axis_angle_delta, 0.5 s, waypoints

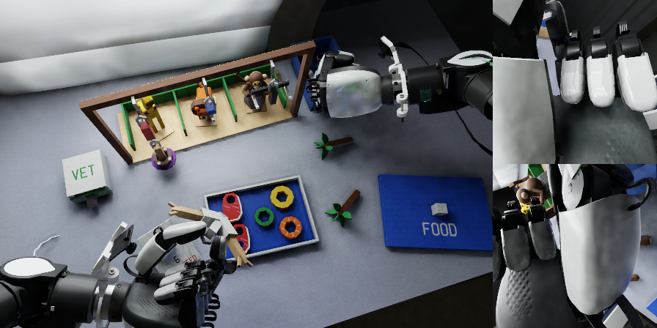R 603 -214 73, 70 6 -71, 8 -100 0, 21, tips 23 96 79, 27 53 85, 23 74 8, 41 72 -2, 58 70 -13. L 315 57 189, 69 -72 -1, -70 -67 -24, 14, tips 35 -91 67, 36 -55 75, 15 -76 6, 30 -74 -6, 46 -72 -18. Camera 225 27 636, 36 -7 -93, -20 -98 0

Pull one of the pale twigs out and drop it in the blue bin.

right position: -14.6 7.8 5.2; rotation: -0.27 -0.68 0.68 32.2; gripper: 2.7; thumb: 0.0 0.0 0.0; index: 0.0 0.0 0.0
left position: 0.0 0.0 0.0; rotation: -0.41 0.84 0.34 0.1; gripper: 0.0; thumb: 0.0 0.0 0.0; index: 0.0 0.0 0.0
